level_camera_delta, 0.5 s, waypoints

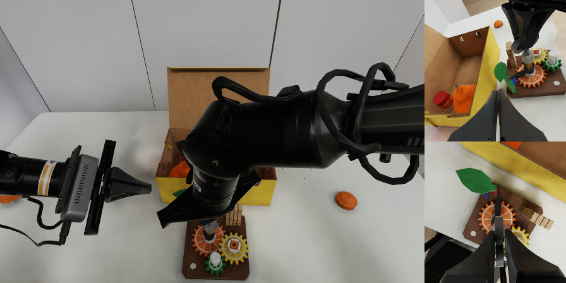R -13 366 209, -9 98 20, 90 -1 44, 10. L -133 346 246, 89 42 16, 3 30 -95, 0. Camera 491, -1 68 73, 100 2 0

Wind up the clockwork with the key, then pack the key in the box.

R497481502503498504490 L500498499500500500500
